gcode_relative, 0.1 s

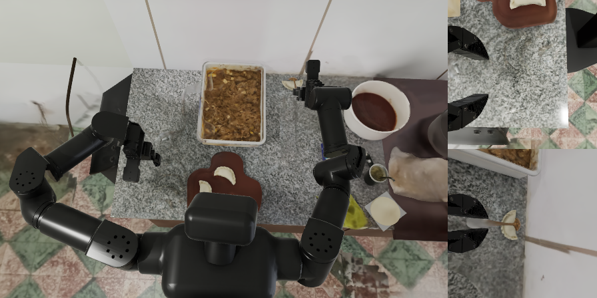R 712 -308 127, 57 3 -82, 5 -100 0, 17. L 352 301 147, 0 1 -100, 2 100 1, 61. Camera -40 -5 1356, 36 1 -93, 4 -100 1

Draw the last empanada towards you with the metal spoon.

T1 G91 G1 X-10.7 Y-0.6 Z3.3 A-0.2 B2.7 C-0.1 S0.0
T2 G91 G1 X0.0 Y0.0 Z0.0 A0.0 B0.0 C0.0 S61.6
